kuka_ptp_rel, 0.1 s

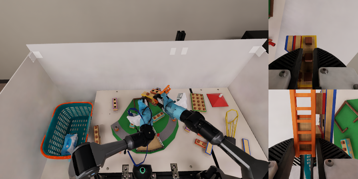R joints 33 71 -58 -5 18 85, 345 -51 281, 75 49 -45, -26 -40 -88, 31. L joints -64 95 -63 -89 -56 -47, 365 8 250, 97 -6 -25, 25 38 89, 15. Camera -80 70 905, 63 0 -78, -2 -100 -1

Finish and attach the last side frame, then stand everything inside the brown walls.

R: GRIP(0.0)
L: PTP_REL {A1 -0.06, A2 0.10, A3 -0.08, A4 -0.13, A5 -0.12, A6 0.23}
L: GRIP(0.0)
